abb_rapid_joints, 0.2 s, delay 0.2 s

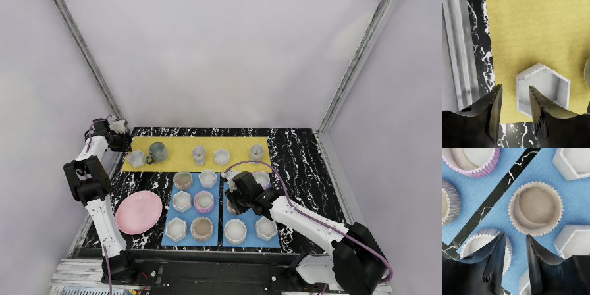R joints 43 76 49 -25 0 0, 241 -85 113, 46 42 -78, 68 -73 0, 24. L joints 21 134 114 -33 17 18, 546 480 81, 65 -6 -76, -5 -100 3, 30. Camera -121 -54 885, 65 4 -76, 4 -100 -2
T_ROB_R: MoveAbsJ [42.5,76.3,49.4,-24.8,-0.3,-0.3], vmax, fine, tool0;
T_ROB_R: g_MoveTo 23.9;
T_ROB_L: MoveAbsJ [21.3,134.0,114.2,-33.2,16.9,18.1], vmax, fine, tool0;
T_ROB_L: g_MoveTo 30.4;

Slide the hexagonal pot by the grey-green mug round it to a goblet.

T_ROB_L: MoveAbsJ [21.2,133.4,104.3,-23.5,16.6,19.4], vmax, fine, tool0;
T_ROB_L: g_MoveTo 31.0;
